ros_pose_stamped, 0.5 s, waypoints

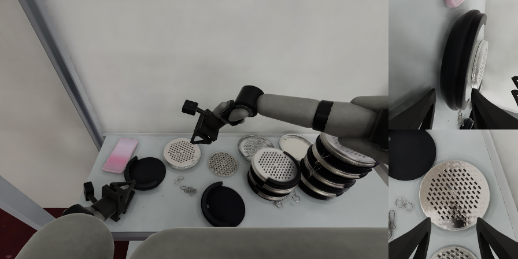R 522 45 125, 14 56 -82, 97 -25 -1, 49. L 377 256 25, 79 -45 -41, 37 -18 91, 39. Base. Camera 65 63 618, 71 -2 -71, -1 -100 2
right_pose: {position: {x: 0.5223, y: 0.0455, z: 0.1252}, orientation: {x: -0.754, y: -0.585, z: -0.235, w: 0.187}}
right_gripper: {position: 0.0492}
left_pose: {position: {x: 0.3771, y: 0.2556, z: 0.0255}, orientation: {x: 0.721, y: 0.431, z: 0.269, w: 0.472}}
left_gripper: {position: 0.0388}
base: {forward: 0.0000, left: 0.0000, turn_left: 0.000}

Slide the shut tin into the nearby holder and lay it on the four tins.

right_pose: {position: {x: 0.5224, y: 0.0454, z: 0.1251}, orientation: {x: -0.754, y: -0.585, z: -0.235, w: 0.186}}
right_gripper: {position: 0.0496}
left_pose: {position: {x: 0.3868, y: 0.2502, z: 0.0250}, orientation: {x: 0.723, y: 0.428, z: 0.269, w: 0.471}}
left_gripper: {position: 0.0395}
base: {forward: -0.0001, left: 0.0000, turn_left: 0.000}
